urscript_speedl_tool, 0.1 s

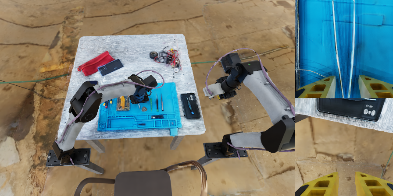R 355 701 422, -3 99 16, -28 -16 95, 19. L -48 859 473, -5 96 26, 99 1 15, 27. Camera 876, 0 87 49, 100 0 0

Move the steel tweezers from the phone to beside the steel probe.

speedl(in_tool([0.000, 0.000, 0.000, 0.00, 0.00, 0.00]), a=5) # right
rq_move(204) # right
speedl(in_tool([0.000, 0.000, 0.000, 0.00, 0.00, 0.00]), a=5) # left
rq_move(191) # left
